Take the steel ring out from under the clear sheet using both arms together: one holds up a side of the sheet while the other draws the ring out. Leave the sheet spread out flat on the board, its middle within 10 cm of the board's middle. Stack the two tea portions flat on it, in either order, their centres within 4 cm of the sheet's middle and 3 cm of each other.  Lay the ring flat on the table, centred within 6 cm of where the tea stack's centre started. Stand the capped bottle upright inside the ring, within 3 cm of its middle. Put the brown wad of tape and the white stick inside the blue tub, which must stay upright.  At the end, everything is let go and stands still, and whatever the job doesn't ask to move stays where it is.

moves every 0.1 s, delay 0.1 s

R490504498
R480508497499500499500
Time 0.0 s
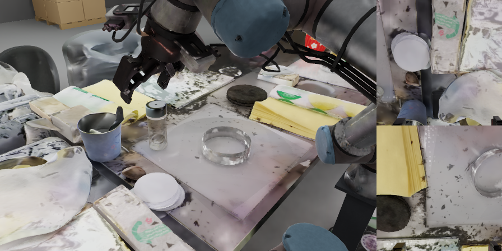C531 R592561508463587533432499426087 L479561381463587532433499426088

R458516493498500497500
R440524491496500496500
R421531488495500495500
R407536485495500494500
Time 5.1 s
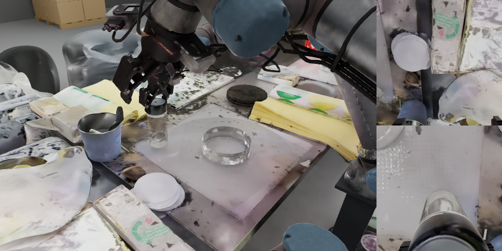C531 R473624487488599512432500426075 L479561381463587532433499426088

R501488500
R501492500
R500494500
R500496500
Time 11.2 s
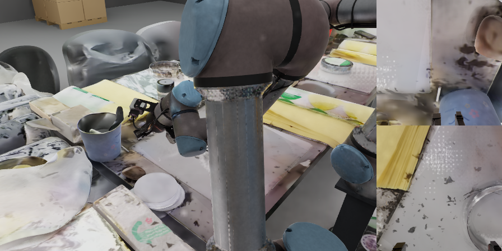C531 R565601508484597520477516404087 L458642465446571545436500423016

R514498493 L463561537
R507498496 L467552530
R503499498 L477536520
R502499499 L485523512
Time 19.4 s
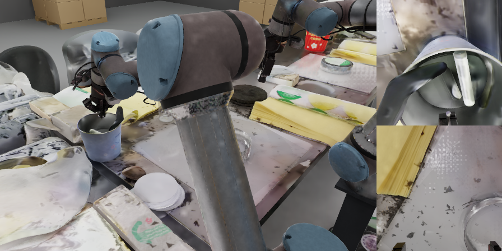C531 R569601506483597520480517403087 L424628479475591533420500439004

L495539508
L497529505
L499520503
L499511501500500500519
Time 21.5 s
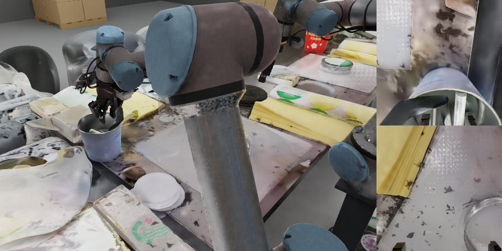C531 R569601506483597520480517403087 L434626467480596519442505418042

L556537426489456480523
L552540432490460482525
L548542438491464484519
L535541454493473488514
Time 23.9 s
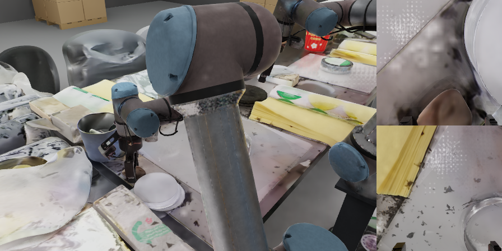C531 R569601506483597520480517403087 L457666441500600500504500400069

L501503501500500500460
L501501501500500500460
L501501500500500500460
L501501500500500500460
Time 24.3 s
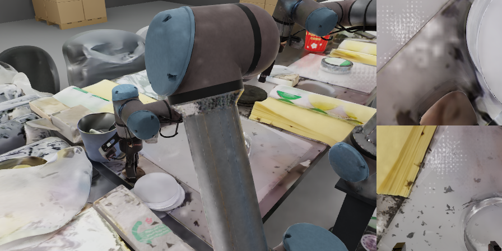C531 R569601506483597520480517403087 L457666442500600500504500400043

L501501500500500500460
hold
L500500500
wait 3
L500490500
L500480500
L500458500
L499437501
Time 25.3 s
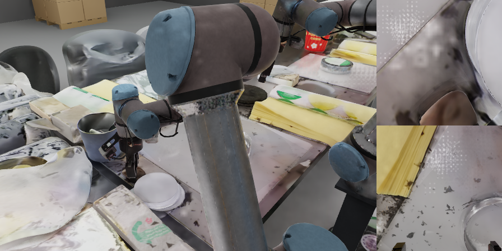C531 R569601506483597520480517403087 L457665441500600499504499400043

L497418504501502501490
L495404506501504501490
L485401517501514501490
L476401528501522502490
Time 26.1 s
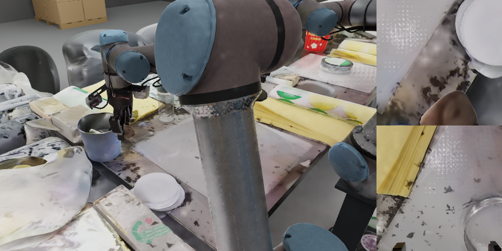C531 R569601506483597520480517403087 L449628451498600501479500402043

L446484561502552504490
L445492562502553504490
L447496560502551504490
L449498557501549504490
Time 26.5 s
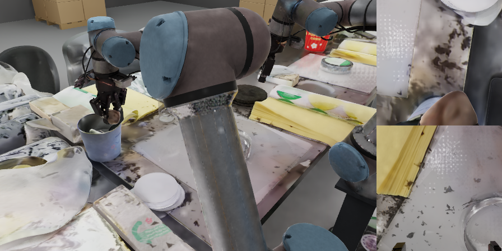C531 R569601506483597520480517403087 L436623466496600503440500420043

L457499548501540503490
L464499540501533502490
L476499527500522501490
L485499516500514501490
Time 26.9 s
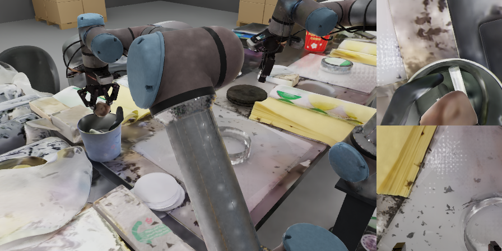C531 R569601506483597520480517403087 L425623478495600506416499446043

L492499508500508501490
L496499504500504500490
L498498501
L498498500
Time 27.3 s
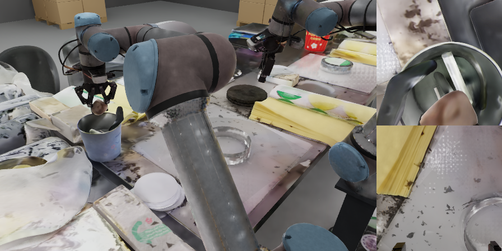C531 R569601506483597520480517403087 L423623481495600506411498454042

hold
hold
hold
hold
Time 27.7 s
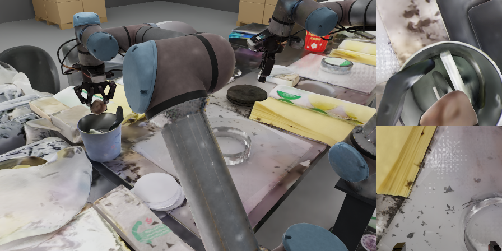C531 R569601506483597520480517403087 L422623481495600506411498455042

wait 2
L500507500
L500514501
L499526501
L499536501
L499541501
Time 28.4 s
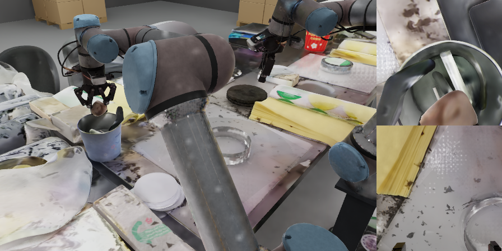C531 R569601506483597520480517403087 L422627481495600507411499454042

L499543500
L499540500
L500536500
L500527500
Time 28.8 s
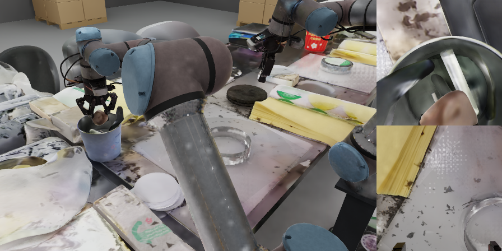C531 R569601506483597520480517403087 L422635481495600507411499454042

L500518500
L500510500500500500519
L500505500500500500519
L500502500500500500519
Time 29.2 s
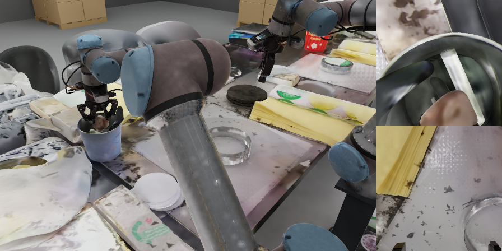C531 R569601506483597520480517403087 L422640481495600507411499454042

L500501500500500500519
L500500500500500500519
L500500500500500500506
hold
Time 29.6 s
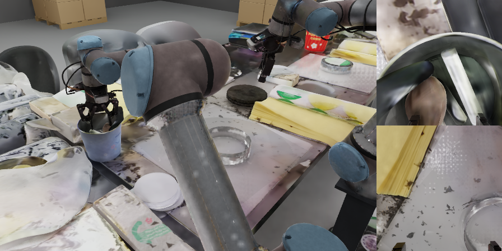C531 R569601506483597520480517403087 L422641481495600507411499454061

hold
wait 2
R497502492502497499500 L500488500
R494505483504494498500 L500478500
R488510465509488497500 L504454501
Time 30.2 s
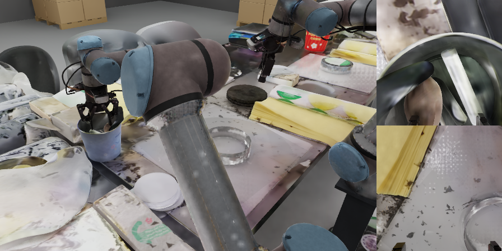C531 R569601505483596520480517403087 L422640481495600506411499454062

R483514450513482496500 L507433502
R477519433518475494500 L532433511500498500490
R473523421522470493500 L556440519500496500490
R470525412525467493500 L579461526499495499482
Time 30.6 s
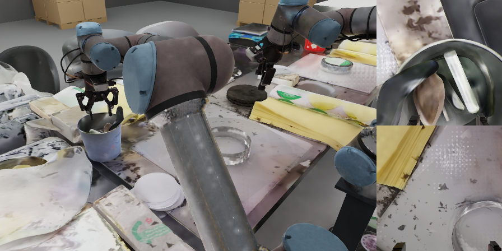C531 R565604495484595527494527404087 L424628482495600506411499454062

R469526408526464492500 L595479530499494499482
R468527405526464493500 L605495532498493498477
R468528404526464493500 L609504534498493498483
R470533404524466493500 L611508535498493498478
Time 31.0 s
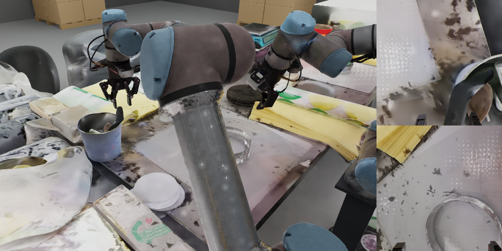C531 R557610473479589542523546414087 L445622489496600505414499450046

R471537404523469493500 L612510535498493499482
R474544406520473494500 L613511535498493499478
R477549408517478495500 L613511535498493499482
R481553416512483497500 L613511535498493498477
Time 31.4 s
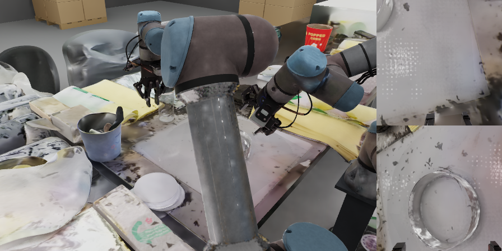C531 R550619450472581551547558434087 L472625498498600503417500444028

R485555423509488498500 L613511535498493498482
R489550438505492499500 L606517533498494498479
R493543451503496499500 L600522531499494498484
R496530468 L574530523499496499489
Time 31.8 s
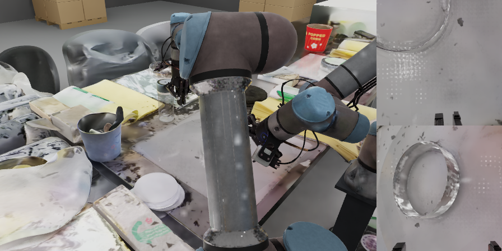C531 R545632432468577555555562445087 L499628506499600501420500440010

R498519481 L551537515499497499493
R498510490 L530530509
R499505495 L516521504
R499502498 L508513502
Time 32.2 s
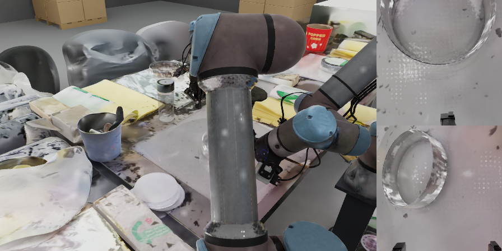C531 R545638426467577555557562446087 L513636511500600500422500437001

L504507501
L503503501
R500498502 L502502501
R501498502
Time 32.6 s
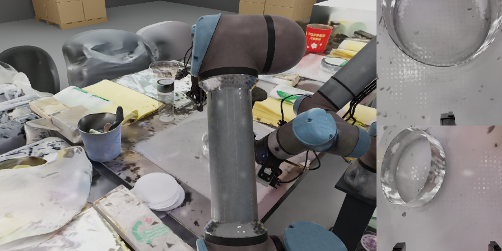C531 R544638425467577555556562446087 L514638511500600500422500437001

R501498502
R501498501
hold
hold
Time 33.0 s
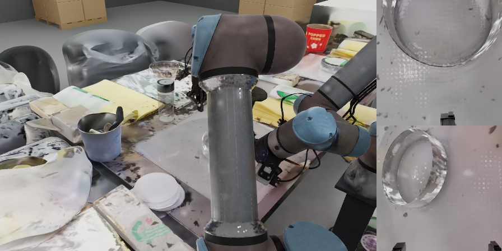C531 R544638425467577555556563446087 L515638511500600500422500437001

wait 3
L500507499
L500515499
L501529499
L502542498
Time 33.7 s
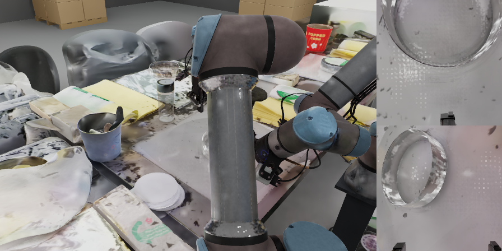C531 R545638425467577555556562446087 L515639511500600500422500437001

L502544498
L502543499
R499510500 L502537499
R499520500 L501532499
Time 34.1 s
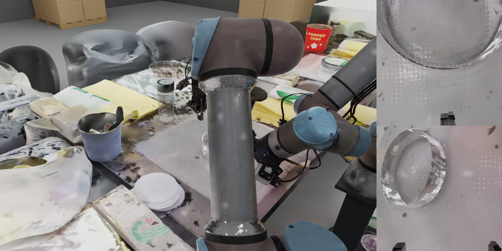C531 R545638425468577555557562446087 L515649511500600500422500437001

R498537500 L501528500
R498550500 L501525500
R497554503 L500519500
R495554505 L500513500
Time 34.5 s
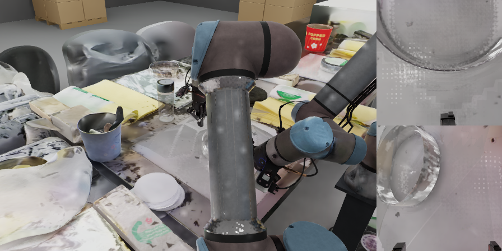C531 R544645425467577555556562446087 L515656511500600500422500437001

R491542512 L500508500
R486530518 L500504500
R483517521500501501500 L500502500
R482508523499503502500
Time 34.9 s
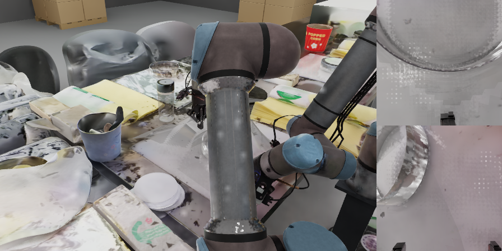C531 R542656427467577555556562446087 L515658511500600500422500437001

R483499519496510507484
R486493515493516512484
R490493508490522517466
R492494503488527520466
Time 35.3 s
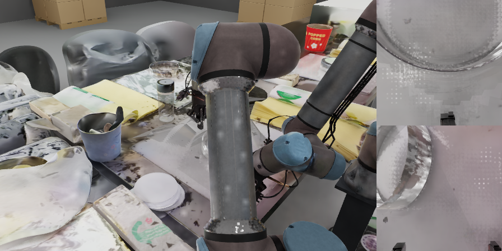C531 R538657432468577555550563441081 L515659511500600500422500437001

R494495500489526519470
R495497499490523517474
R497497499493516512460
R498497499496510508460
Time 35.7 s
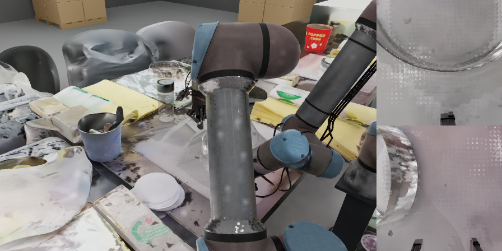C531 R537656432467577555526563427050 L515659511500600500422500437001

R499498499498506504460
R499497499499503502460
R499497500500501501466
R499497500500500501481
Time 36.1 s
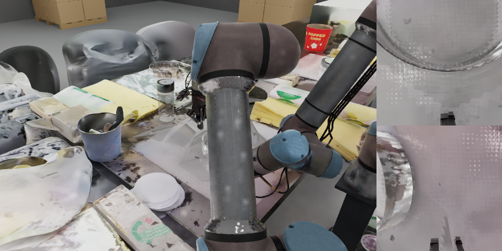C531 R537656432468577555518562424010 L515659511500600500422500437001

R499497500500500501490
R499498500500500500493
hold
hold
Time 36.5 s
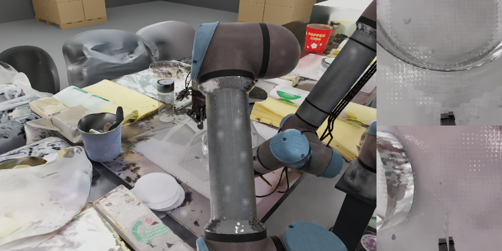C531 R537655432467577555517562424002 L515659511500600500422500437001

hold
hold
hold
hold
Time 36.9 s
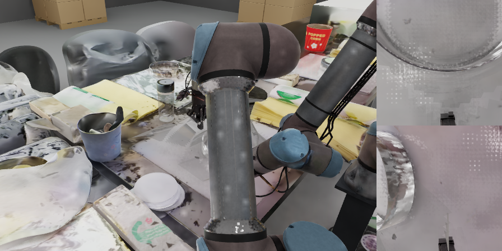C531 R536655432467577555518562424002 L515659511500600500422500437001

hold
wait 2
R495494497499501504497 L500489500
R490488493499501507497 L500479500
R484481489498502511497 L500456499
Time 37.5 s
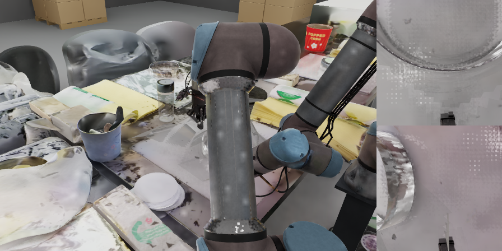C531 R536655432467577555517562424002 L515658511500600500422500437001

R479475486498503514497 L500437499
R477469486496503516497 L494418497500499500500
R475465486495504517497 L488405494500498500500
R476459490492504517497 L467408486501493500514
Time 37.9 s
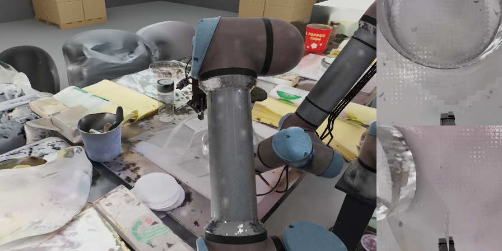C531 R532650429461574555509562422002 L515645511500600500422500437001

R477455492490504517497 L448415477502489500507
R481449499486503516497 L428433469503485499513
R484445505483503515497 L414448463504482499513
R488439512479502513497 L405460458504480498513
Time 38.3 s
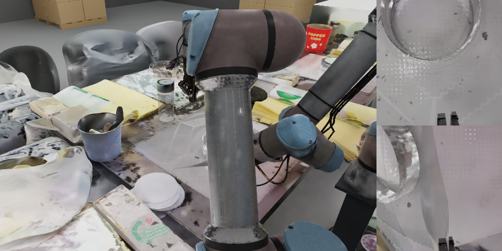C531 R526640427452572550499556417002 L504624507500600501427501431009

R492436518477502512497 L400468456504478498509
R495430527474502510497 L402474447505477498517
R498426535472502509497 L405477440505476498514
R501421545470501508497 L418482426506475497517
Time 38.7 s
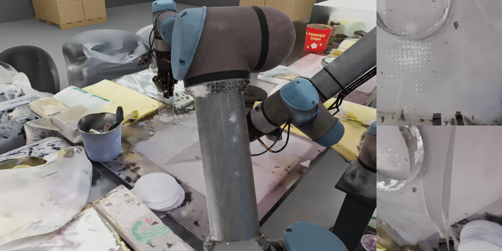C531 R524625431446575537492539408002 L481615496501600505441505420018

R504418553468501507497 L430488414507474497513
R506415559467501506497 L452494402508475496515
R508413563466500506497 L470500394508475496511
R509416562467500505497 L490506390508477496512
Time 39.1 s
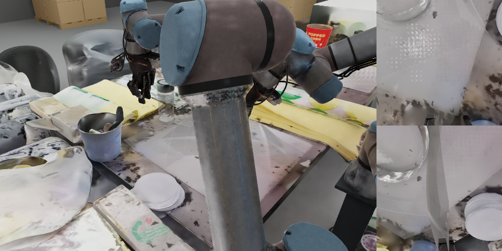C531 R524606444442580517490514401002 L463612477502599511459511409032

R509419560469500505497 L504510387509478495509
R508431551474501504497 L524515392509480495510
R506443542479501504497 L539519396510482495507
R505461528485501503497 L560524413511485496506
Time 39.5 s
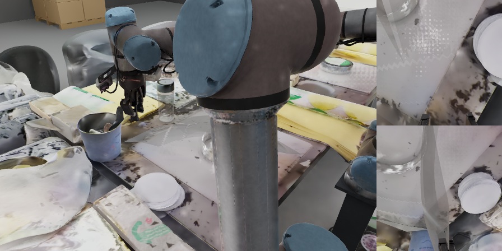C531 R526588458440580496490488401002 L463613450503598519477519405041

R503475517491500502497 L576528427512488496500
R502486509495500501497 L590532448512492497500
R501493504 L600534464512495497500
R500497502 L606535475511497498500
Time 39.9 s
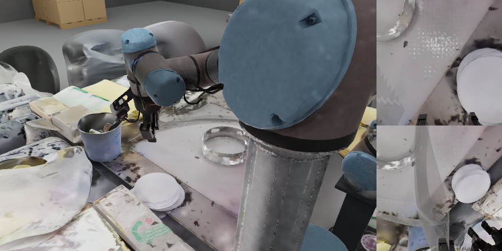C531 R527580463438578489490478403002 L480619432503596529488529405046

L609535482511499498500
L610535488511500498500
L609536491512500498500
L599541511513500498500
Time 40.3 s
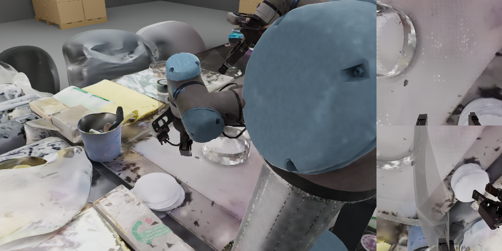C531 R527580464438578488490477403002 L506627428504593538490538408046

L589546530515500498500
L570548549516500498500
L554549563516500498500
L538542559513500498500
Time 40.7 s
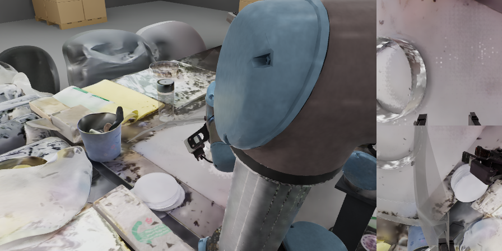C531 R527580464438578488490477403002 L527637435505587549490549413046

L527536553511500498500
L517525536507500499500
L510517522504500499500
L505509512
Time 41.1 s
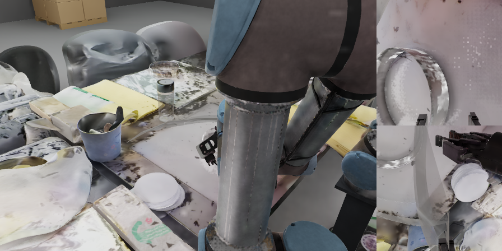C531 R527580464438578489490478403002 L535646448506581558491558419046

L502505506
L501503502
L501502501
hold
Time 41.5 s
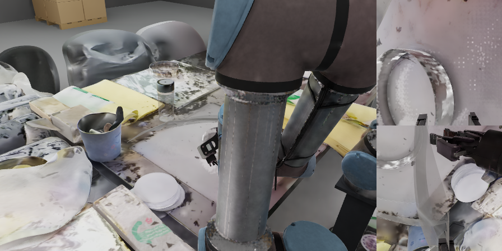C531 R527580464438578489490477403002 L536647450507581558491559420046

hold
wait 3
L500507506
L501515513
L501523522
